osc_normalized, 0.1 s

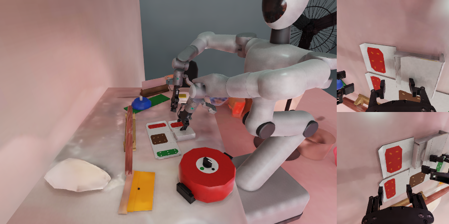R 440 -192 86, 28 39 -88, 5 91 41, 48. L 440 -70 59, 15 -42 -90, 5 91 -41, 49. Camera 762 745 646, -25 -82 -51, -95 30 -1

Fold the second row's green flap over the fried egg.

[0.000, 0.000, 0.000, 0.000, 0.000, 0.000, -0.36, 0.001, 0.001, 0.008, 0.000, 0.000, 0.000, -0.37]
